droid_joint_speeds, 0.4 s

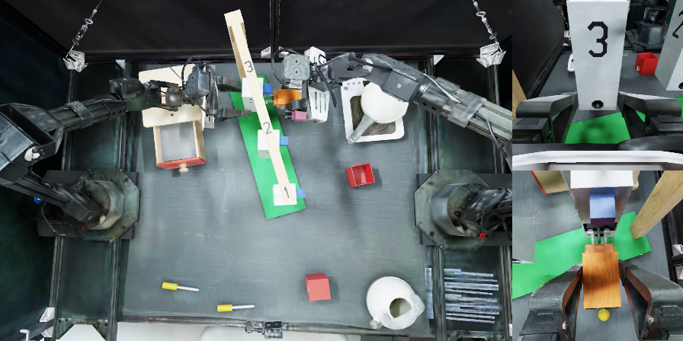R joints -41 10 12 45 40 -69, 251 -26 164, 0 69 -72, 100 1 0, 36. L joints 53 13 37 67 -57 -36, 253 65 138, 0 -97 -24, -100 0 0, 42. Camera 3 2 851, 11 5 -99, 1 -100 -5

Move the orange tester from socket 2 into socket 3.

[0.05, 0.08, -0.12, -0.06, 0.00, 0.11, 0.62, 0.00, 0.00, 0.00, 0.00, 0.00, 0.00, 0.53]
